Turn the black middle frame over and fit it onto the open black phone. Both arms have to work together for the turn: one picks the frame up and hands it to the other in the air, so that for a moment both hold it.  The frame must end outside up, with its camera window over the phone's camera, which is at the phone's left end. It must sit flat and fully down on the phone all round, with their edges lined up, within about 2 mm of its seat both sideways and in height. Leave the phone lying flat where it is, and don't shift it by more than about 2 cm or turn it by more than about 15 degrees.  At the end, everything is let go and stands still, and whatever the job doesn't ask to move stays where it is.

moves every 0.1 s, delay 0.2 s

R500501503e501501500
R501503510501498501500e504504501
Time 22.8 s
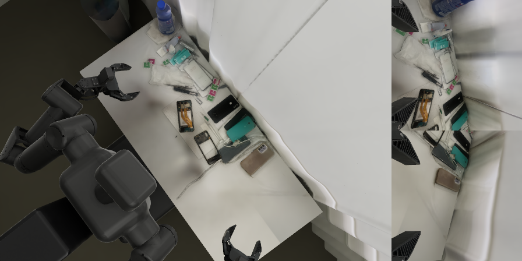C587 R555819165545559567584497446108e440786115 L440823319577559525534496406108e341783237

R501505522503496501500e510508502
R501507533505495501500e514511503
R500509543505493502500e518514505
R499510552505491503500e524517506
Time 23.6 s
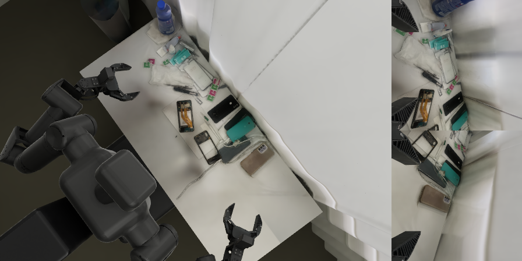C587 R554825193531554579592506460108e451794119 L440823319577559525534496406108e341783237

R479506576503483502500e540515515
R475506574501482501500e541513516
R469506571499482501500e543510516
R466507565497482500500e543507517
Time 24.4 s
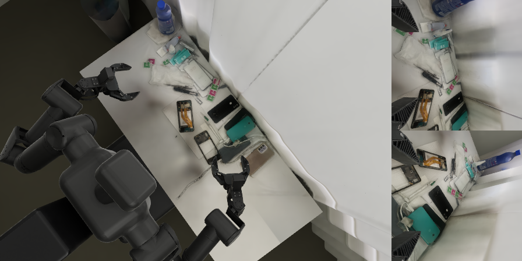C587 R532832246489555583599510506108e482803130 L440823319577559525534496406108e341783237

R469524519489484494500e537492514
R474526510488486494500e534490512
R479528502488488493500e531488510
R486529495488489492500e528487508
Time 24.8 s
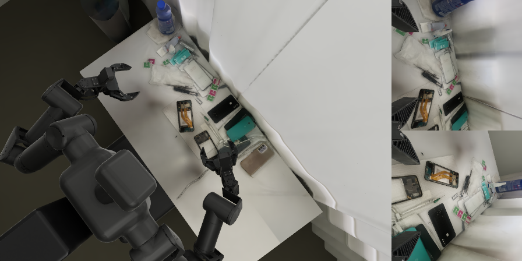C587 R518841256476568570596506528108e497800136 L440823319577559525534496406108e341783237

R491529488488490493500e526486507
R496527485488492493500e523486506
R500525483489493493500e520487505
R502522483490494493500e517488503
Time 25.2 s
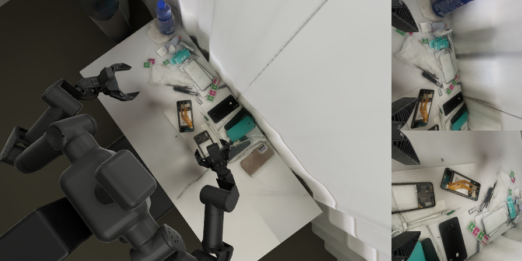C587 R513853253474580553591503541108e508795139 L440823319577559525534496406108e341783237

R505519482491496494500e513489502
R505514485493497495500e510491501
R505510488495498496500e507493500
R504506493497498498500e504495500
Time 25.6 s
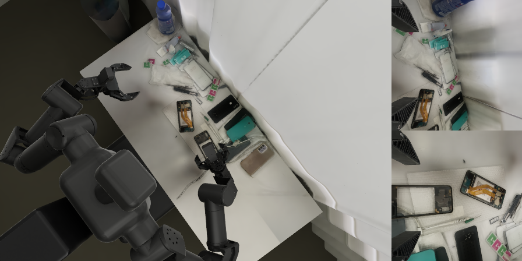C587 R513861246478589540588501547108e514791140 L440823319577559525534496406108e341783237

R503503497e502498500
R502501499
hold
hold
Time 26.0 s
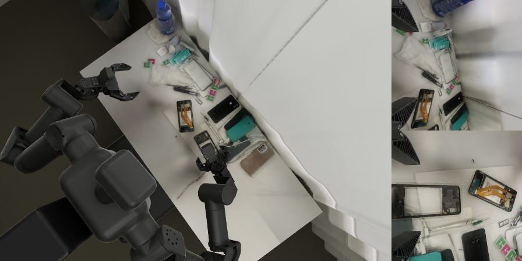C587 R514863244479591537587500549108e516790141 L440823319577559525534496406108e341783237

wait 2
R499508503501500497490
R498515506502500494490
R494515505502500496492
R494513502501500498489
R498512501500500499492
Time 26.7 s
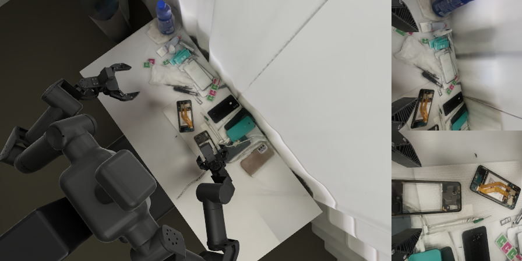C587 R515866245484591538587495549102e515791141 L440823319577559525534496406108e341783237

R497510500500500500494
R499508501
R498507501
R498505500
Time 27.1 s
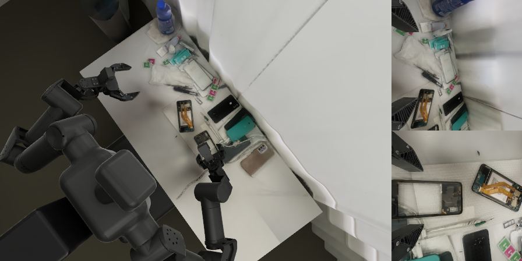C587 R514871246486591539587493549091e513792141 L440823319577559525534496406108e341783237

R498504500
R499505500
R499504501
R499504500
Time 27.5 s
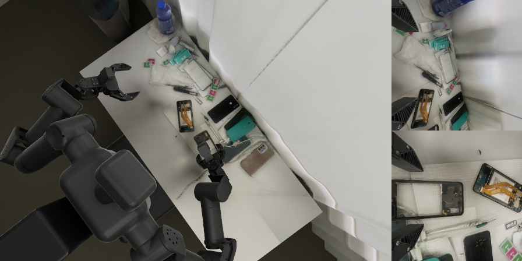C587 R514872246486591539587493549091e513793141 L440823319577559525534496406108e341783237

R499504501
R499504500
R498502500500500500473
R498501500500500500473
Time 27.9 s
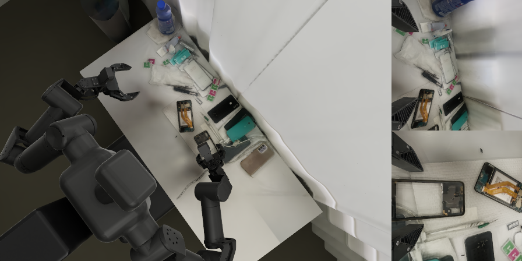C587 R514874246486591539587493549091e512793141 L440823319577559525534496406108e341783237

R499500501500500500478
R499500501500500500491
R499500500500500500491
R499500500500500500491
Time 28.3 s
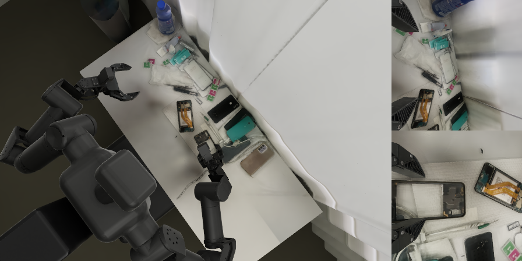C587 R514874246486591539587493549074e512793141 L440823319577559525534496406108e341783236

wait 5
R499494500 L506502494506505497500
R499488500 L512503487512510494500
R500485501 L512510479511511493500e484471497
R502484503 L512510480511511493500e483475508
R501484503500502505490 L510512480512512494500
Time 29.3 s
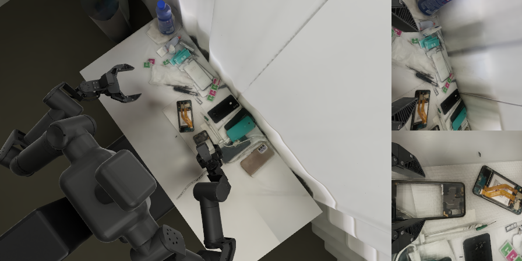C587 R513872246486591538587493549074e513793141 L444822317583551525525507403108e340779234

R499483503500504511490 L512510481513511493500
R502483504499506514490 L513509482512511493500e492498522
R502485504498507516490 L514507483512511493500e491500531
R502485506498507517490 L513509481513512494500
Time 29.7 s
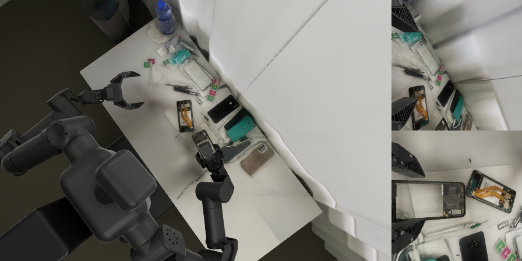C587 R511867246479590538588501547074e514792142 L448825310590539520512522403108e336774236

R502484506499507517490 L513508483513512493500
R501484506499507516490 L514506484514512492500
R500486506498507516490 L514506485514511492500e507518523
R499486507498507517490 L514506485513511492500e508518524
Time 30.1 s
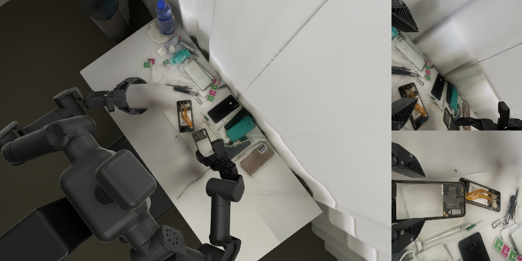C587 R509860247458582538588528538074e514794146 L455827302596525509498543410108e335778246

R499485507498508517490 L514506484514512493500
R498486508499508517490 L515505486514511493500
R496486508499507518490 L515504486514511492500
R496487507498507518490 L515504486514511492500
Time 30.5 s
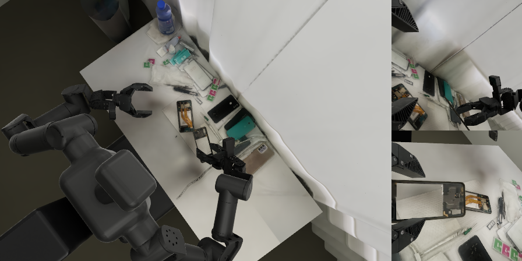C587 R507855249442571540581551528074e514795151 L460829295599513497489561421108e339786255

R496486508498507517490 L515505486514511492500
R495486509498507517490 L515504486514511492500
R494487509499507518490 L515504486514512492500
R494487509499507518490 L515503487514512492500
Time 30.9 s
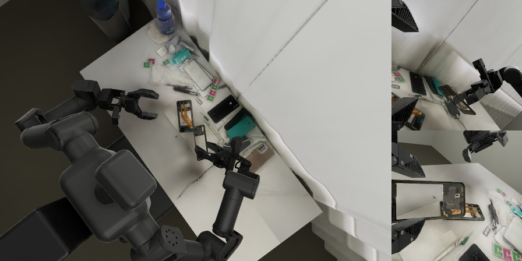C587 R503850252429556543568571519074e514798156 L466831289598505483486577438108e347795262

R493488509498507518490 L515503487514511492500
R492488510498507518490 L515503487514511492500
R491488510498507518490e498503509 L516503486513511492500
R491489510498507518490e498503507 L516502487513511492500
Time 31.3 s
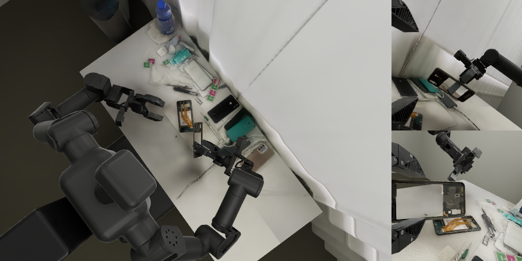C587 R499845255421538549548587511074e512800160 L471833282594500466485590458108e356802268

R493491509498507517490 L516501486514511491500
R492490510498506516490 L515501488513510492500e515503521
R492492508498506514490 L513500490510508493500e508498523
R494493507499505511490 L508502489509508495500
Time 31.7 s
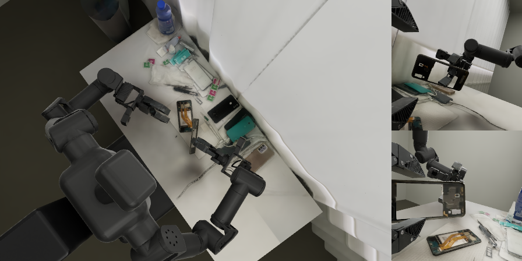C587 R495841259419519555525597504074e510802164 L477835276587498452491597479108e365807274

R497496504500503506490e501499499 L505500492505505498500
R498497504500502505490e504497498 L505499495504503498500
R500499502499502505490 L504501495505504497500e501496513
R498497503499502505490 L504501495505504497500e501496515
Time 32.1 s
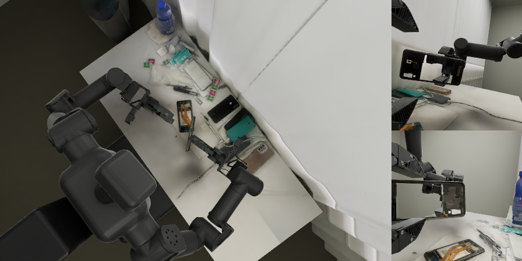C587 R491838261420508559512599502074e507804166 L480836273583498444495599490108e368807280

R498496504500503505490 L503502495504504498500
R499497504500503505490e503498497 L503501495503503498500
R499498503499502505490e506496496 L504500496504503498500
R500501501498501503490 L504500496504503498500
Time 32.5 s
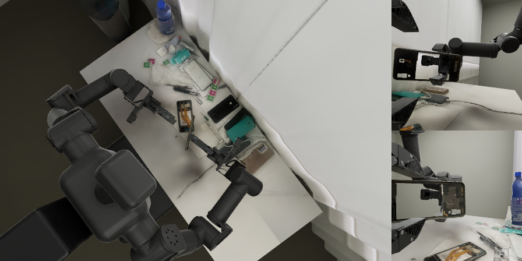C587 R490837262421503561505600501074e507804167 L481836271580499440498600496108e369806284

R500498502500501502490 L503500497502502499500
R501498501
R502499500e504497496
R502499501e504497497
